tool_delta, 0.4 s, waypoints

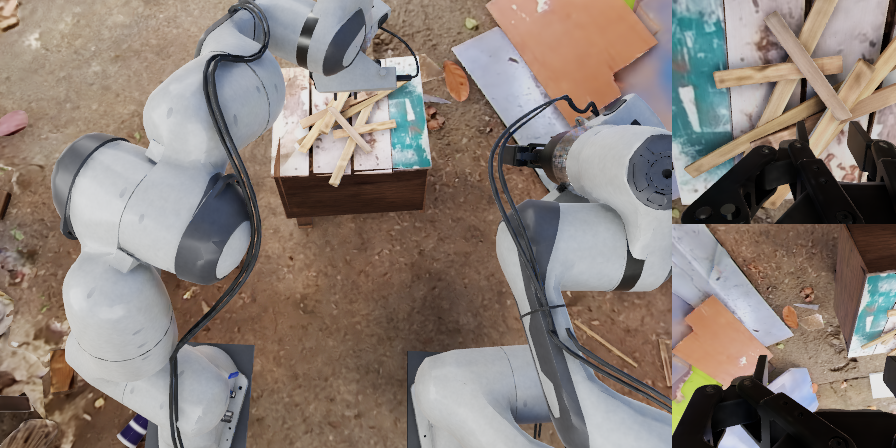R 313 763 369, 3 88 48, -100 0 5, 88. L 14 955 599, 1 100 -1, -100 1 -5, 36. Camera 1402, 0 95 32, 100 1 0

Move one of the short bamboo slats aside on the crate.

R500500500500500500499 L528495544495485428499
